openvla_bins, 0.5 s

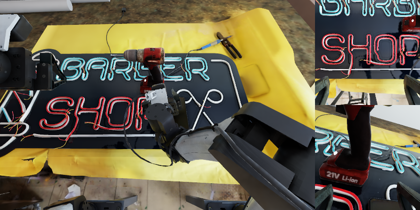R 15 -39 561, -3 -72 70, 96 -21 -18, 86. L -262 -57 322, 1 3 100, 100 -2 -1, 98. Camera 558, -1 -50 -87

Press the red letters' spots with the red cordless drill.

122 122 131 148 129 123 223 128 128 128 128 128 128 255
